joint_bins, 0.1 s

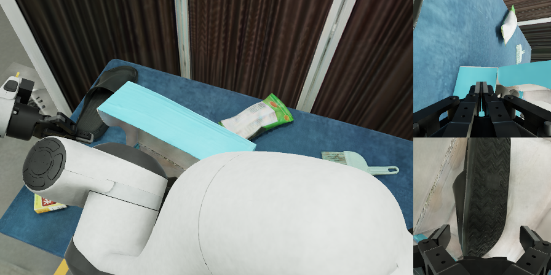R joints 20 25 43 -119 -51 133 122, 328 251 140, 32 -6 -94, -89 -35 -28, 85. L joints 28 18 21 -133 -60 103 22, 403 442 134, 39 -75 -53, 19 -50 84, 1. Camera 109 -9 859, 48 23 -84, 43 -90 0

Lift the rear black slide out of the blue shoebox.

129 131 127 131 128 127 127 255 128 124 128 125 136 126 130 0
